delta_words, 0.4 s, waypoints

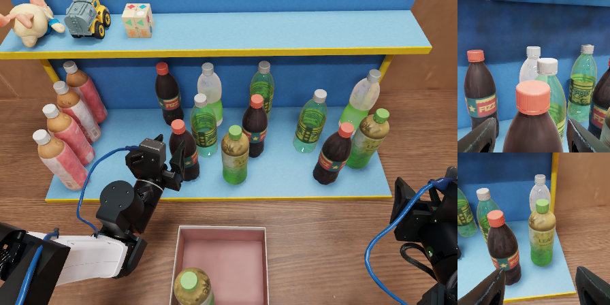R 308 461 244, 8 28 96, 100 0 -8, 51. L -130 536 390, 31 -7 95, 95 0 -31, 51. Camera 741, -1 83 56, 100 1 0

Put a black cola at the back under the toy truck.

R right 0 tipaway 0 open 1 L right 12 up 9 away 33 tipaway 2 open 1
